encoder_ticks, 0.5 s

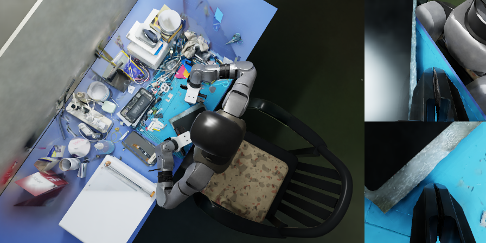R joints -6 -57 20 -19 1 8 72, 152 -121 15, -13 60 -79, 98 21 -1, 0. L joints -25 51 -53 -27 -1 11 -67, 79 15 14, -44 -60 -67, -81 59 1, 0. Camera 96 91 1228, 4 -10 -99, -89 -46 1
1977,1403,2272,1831,2064,2139,2870,0,1766,2632,1443,1743,2032,2171,1289,0

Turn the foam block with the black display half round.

2027,1387,2266,1817,2074,2090,2856,0,1732,2616,1455,1804,2015,2143,1271,0
